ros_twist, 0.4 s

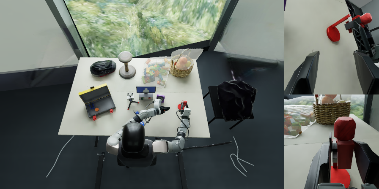R 365 -371 86, 99 -11 0, -11 -99 -3, 28. L 329 -227 101, 45 -78 -44, -39 -61 69, 44. Camera -144 -41 1193, 47 1 -88, 1 -100 0

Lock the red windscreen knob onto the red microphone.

right_twist: {linear: {x: 0.000, y: -0.001, z: 0.001}, angular: {x: 0.00, y: 0.00, z: -0.01}}
right_gripper: {position: 0.059}
left_twist: {linear: {x: 0.000, y: 0.000, z: 0.000}, angular: {x: 0.00, y: 0.00, z: 0.00}}
left_gripper: {position: 0.044}
